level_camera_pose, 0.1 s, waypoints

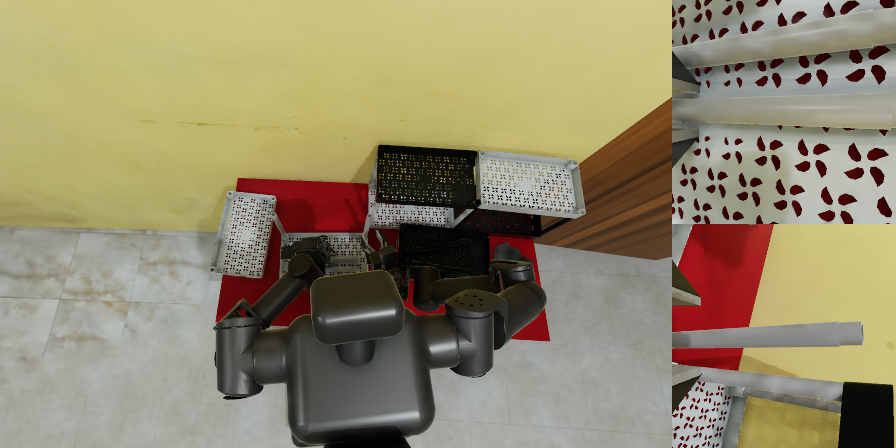R 105 1135 322, -33 34 88, 94 1 34, 46. L -35 1269 276, 34 94 1, 0 -1 100, 27. Camera 1290, -1 95 31, 100 1 0
R526784331467534588594501534046 L491817319534594501500499600027

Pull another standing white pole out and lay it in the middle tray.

R526784330467534588594501535046 L492817319534594501501498600028
